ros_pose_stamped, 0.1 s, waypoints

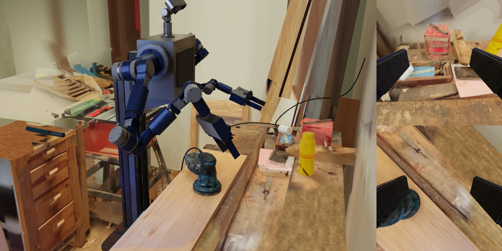R 466 -352 291, 44 28 -85, 68 -72 12, 86. L 452 391 261, 94 -2 -34, -2 -100 0, 86. Base. Camera 789 -1656 884, -33 88 -34, 94 35 0
right_pose: {position: {x: 0.4656, y: -0.3523, z: 0.2912}, orientation: {x: -0.887, y: -0.372, z: -0.269, w: 0.046}}
right_gripper: {position: 0.0860}
left_pose: {position: {x: 0.4522, y: 0.3909, z: 0.2614}, orientation: {x: 0.819, y: -0.006, z: 0.573, w: 0.006}}
left_gripper: {position: 0.0860}
base: {forward: 0.0000, left: 0.0000, turn_left: 0.000}

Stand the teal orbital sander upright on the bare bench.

right_pose: {position: {x: 0.4492, y: -0.3372, z: 0.2912}, orientation: {x: -0.813, y: -0.548, z: -0.174, w: 0.093}}
left_pose: {position: {x: 0.4521, y: 0.3910, z: 0.2614}, orientation: {x: 0.819, y: -0.006, z: 0.573, w: 0.006}}
base: {forward: 0.0001, left: 0.0000, turn_left: 0.002}
